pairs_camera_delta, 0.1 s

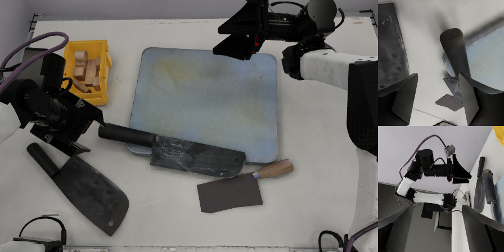R 70 -182 621, -100 -4 -6, -7 29 96, 71. L -225 21 677, 3 19 98, 52 -84 15, 63. Camera 736, -3 -43 -90

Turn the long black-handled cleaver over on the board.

R: position x=+0 y=+0 z=+0 rotation rx=+0.0 ry=+0.0 rz=-0.1 grip=+1 | L: position x=+33 y=-10 z=-4 rotation rx=-0.7 ry=-7.3 rz=-6.9 grip=+1
